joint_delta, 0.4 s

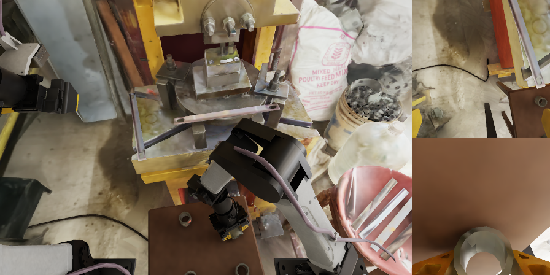R joints 52 132 58 -39 0 28, 138 -90 574, -25 -29 -92, 44 -88 16, 37. L joints 13 78 97 -84 7 12, 278 317 999, 44 -2 -90, -2 -100 2, 94. Camera -59 -19 1347, 58 2 -81, 0 -100 -2

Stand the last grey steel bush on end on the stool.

R513354479445524533463 L500500500500500500501
